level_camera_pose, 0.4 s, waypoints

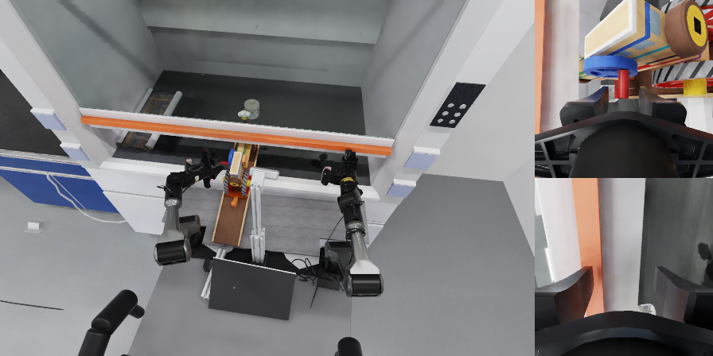R 306 858 700, 15 20 97, -1 98 -20, 57. L -183 930 733, 62 35 70, -8 92 -39, 37. Camera 1108, 1 82 58, 100 -1 0
R576715425515520597499598480057 L454733433562535570492592461037

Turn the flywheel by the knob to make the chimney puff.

R577710421511513598497599487056 L456732433564533569492592463038
